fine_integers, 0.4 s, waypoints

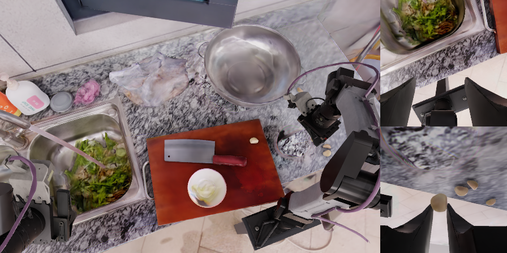R 176 -500 82, -4 1 -100, 33 -94 -2, 17. L 188 227 272, 53 -23 -82, -41 -91 -1, 64. Camera 46 -25 859, 37 -13 -92, -34 -94 0
17572,-49986,8249,-30784,-5263,567,1735,18843,22677,27194,28179,-6085,8978,6434

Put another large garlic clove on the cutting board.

17496,-35911,8481,-28218,-13972,-18,0,18831,22695,27181,28183,-6100,8958,6428
